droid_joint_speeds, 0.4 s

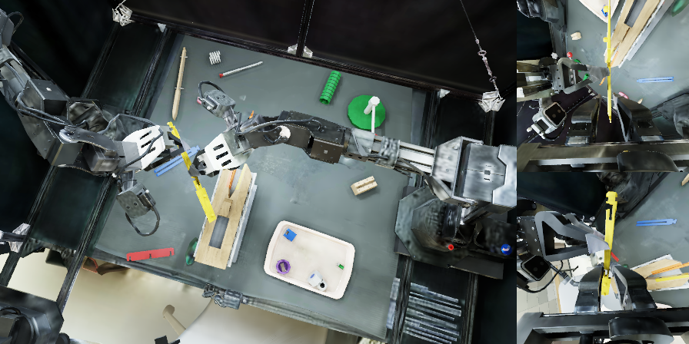R joints -3 16 -13 37 41 20, -69 129 289, -37 73 -58, 59 -29 -75, 10. L joints -33 -23 19 35 80 25, -42 164 306, 35 -49 -80, -37 71 -60, 22. Camera -204 -40 936, 24 7 -97, 26 -97 0

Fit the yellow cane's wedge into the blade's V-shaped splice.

[0.00, 0.00, 0.00, 0.00, 0.00, 0.00, 1.00, 0.00, 0.00, 0.00, 0.00, 0.00, 0.00, 0.66]
